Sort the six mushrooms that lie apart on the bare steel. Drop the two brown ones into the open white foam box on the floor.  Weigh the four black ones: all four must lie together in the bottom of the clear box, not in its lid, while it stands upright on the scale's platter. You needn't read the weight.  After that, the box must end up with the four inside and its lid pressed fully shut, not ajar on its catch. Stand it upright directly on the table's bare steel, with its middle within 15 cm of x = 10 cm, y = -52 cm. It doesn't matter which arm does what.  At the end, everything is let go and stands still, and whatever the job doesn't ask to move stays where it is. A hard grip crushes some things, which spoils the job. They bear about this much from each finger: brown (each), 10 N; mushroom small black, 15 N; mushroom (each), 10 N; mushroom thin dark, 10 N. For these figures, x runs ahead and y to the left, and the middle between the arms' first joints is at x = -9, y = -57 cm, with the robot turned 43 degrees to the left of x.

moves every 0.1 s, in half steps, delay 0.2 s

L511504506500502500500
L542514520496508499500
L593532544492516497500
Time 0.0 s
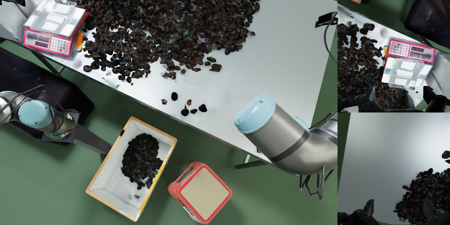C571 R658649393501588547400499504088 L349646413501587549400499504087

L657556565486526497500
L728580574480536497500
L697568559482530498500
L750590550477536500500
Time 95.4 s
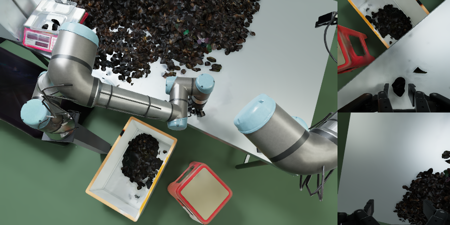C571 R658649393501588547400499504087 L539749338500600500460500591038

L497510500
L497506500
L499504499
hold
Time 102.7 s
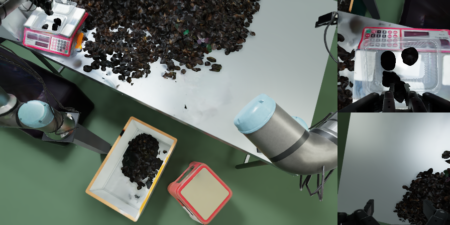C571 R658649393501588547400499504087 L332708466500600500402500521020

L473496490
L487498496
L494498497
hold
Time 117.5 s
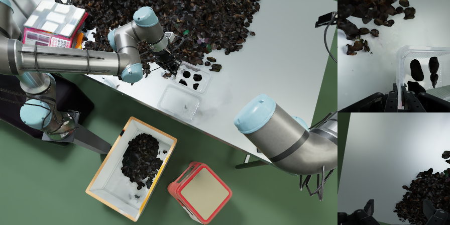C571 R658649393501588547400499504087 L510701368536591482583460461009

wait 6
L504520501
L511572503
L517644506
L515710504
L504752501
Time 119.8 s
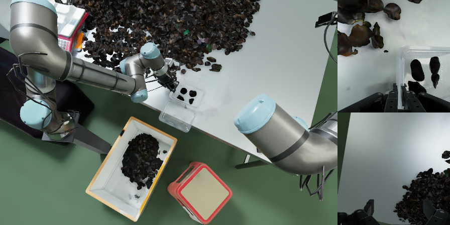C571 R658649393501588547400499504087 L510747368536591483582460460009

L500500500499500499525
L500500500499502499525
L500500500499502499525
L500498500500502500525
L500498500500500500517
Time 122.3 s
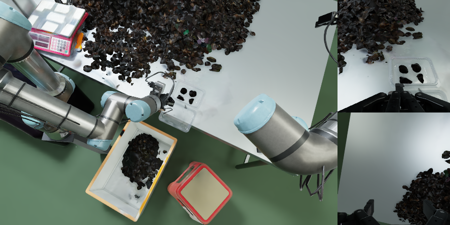C571 R658649393501588547400499504087 L503716346534573559589495455000

L500476475520496497500
L500484483513498499500
L502490490507498499500
L502494493
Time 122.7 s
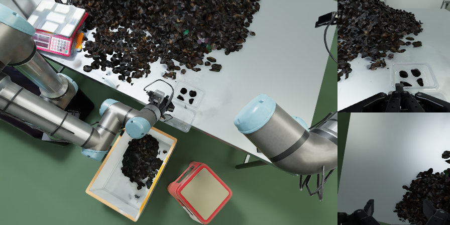C571 R658649393501588547400499504087 L502712342533566567590499456000

L501496496
L501498499
L501498499
hold
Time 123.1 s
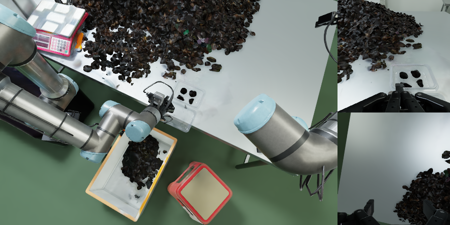C571 R658649393501588547400499504087 L502711342533565569590500457000

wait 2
L507524479
L518588427
L525668362
L522656373
L512708338
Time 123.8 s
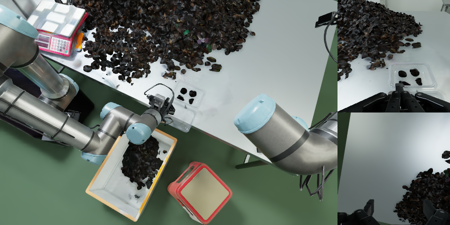C571 R658649393501588547400499504087 L504717337533564569590500457000

L505660378
L491682367
L483662388
L484622418
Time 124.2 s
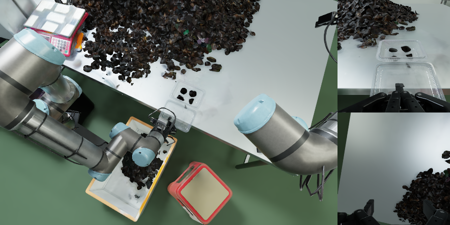C571 R658649393501588547400499504087 L506739320533564569590500457000

L487582446
L492546472
L495522486
L499510493
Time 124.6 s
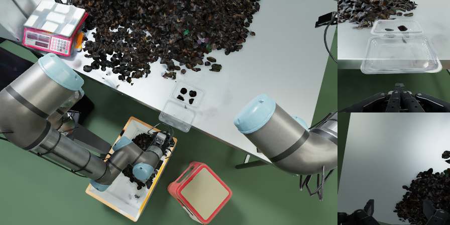C571 R658649393501588547400499504087 L504753310533564569590500457000

L500504497
L499502499
hold
hold
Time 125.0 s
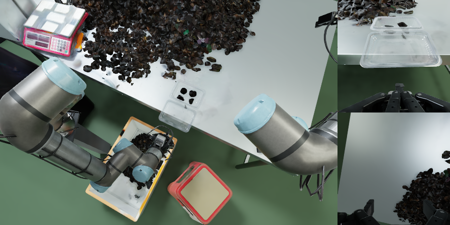C571 R658649393501588547400499504087 L504754309533565569590500457000

hold
L504506510
L508514520
L512522527
L514526534
L516528537
L514526534
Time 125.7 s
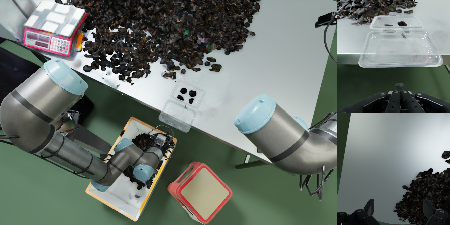C571 R658649393501588547400499504087 L505756311533565569590499457000

L515522536
L516516537
L518514541
L518510541
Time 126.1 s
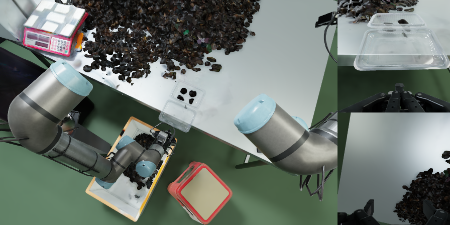C571 R658649393501588547400499504087 L507759315533565569590499457000

L519506543
L522504543
L521502538
L514482528
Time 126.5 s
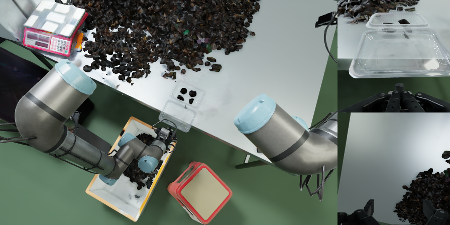C571 R658649393501588547400499504087 L509760320533565569590500457000

L510462519
L506446509
L503432503
L501428501
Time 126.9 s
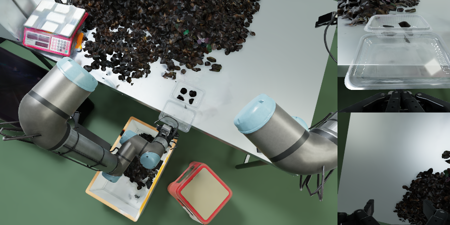C571 R658649393501588547400499504087 L510758323533565569590500457000

L500426500
L501426501
L501426501
L503428506
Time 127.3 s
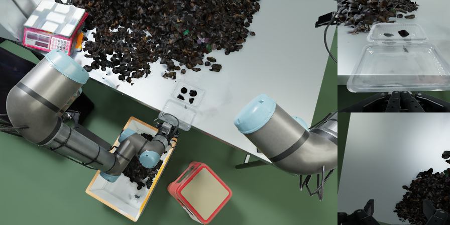C571 R658649393501588547400499504087 L510750323533565569590500457000

L506428509
L508430514
L510430519
L512432524
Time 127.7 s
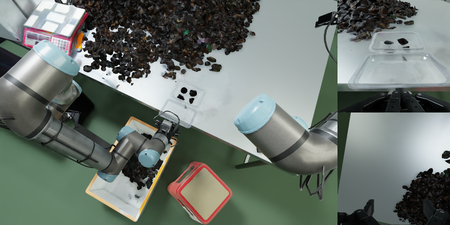C571 R658649393501588547400499504087 L510741323533565569590500457000

L512434527
L517438531
L516440534
L518442538
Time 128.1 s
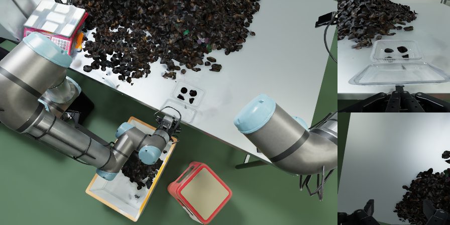C571 R658649393501588547400499504087 L512734326533565569590500457000

L519446540
L521448544
L522452546
L522458546499500501500
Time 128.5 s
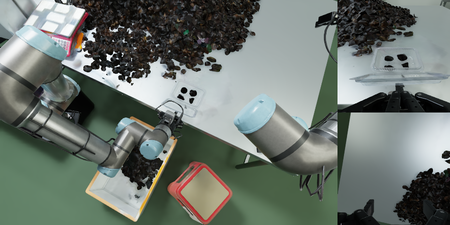C571 R658649393501588547400499504087 L514728330533565569590500457000

L522462543494500503500
L521468538493500504500
L519474537489500505500
L519478540487500507500
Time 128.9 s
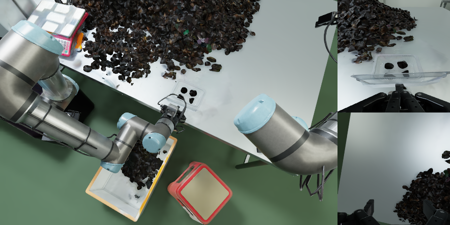C571 R658649393501588547400499504087 L516723335533566568590500457000

L519480540484500507500
L521482541484500507500
L519484537486500505500
L519486537486500505500
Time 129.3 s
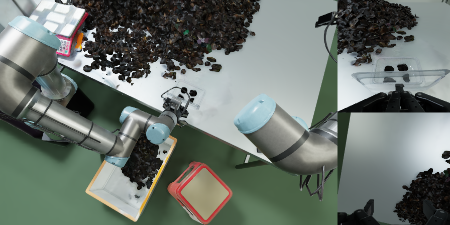C571 R658649393501588547400499504087 L518721340531570564590500457000

L519488540486500505500
L521490541484500507500
L521492544484500507500
L518496538487500507500
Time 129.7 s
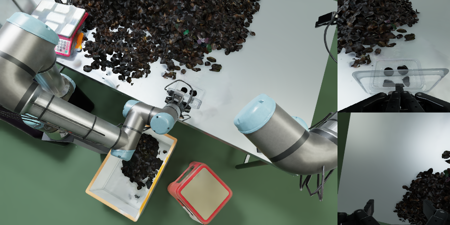C571 R658649393501588547400499504087 L521719344529575560590500457000

L519500540486500508500
L519504540483500508500
L521506541481500510500
L519506543481500510500
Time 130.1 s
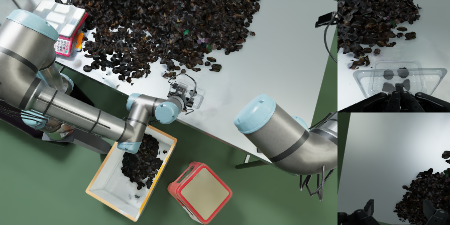C571 R658649393501588547400499504087 L523719349526579555590500457000

L516506537483500508500
L516508537483500508500
L516512537481500510500
L518516538480500511500
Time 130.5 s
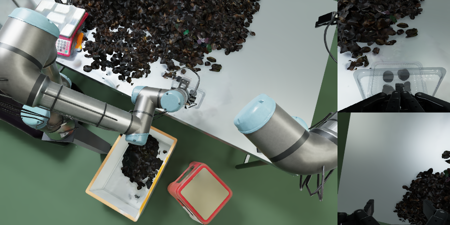C571 R658649393501588547400499504087 L525720354523584549590500457000

L518518541477500511500
L516516537481500510500
L515518536481500510500
L516520534479500510500
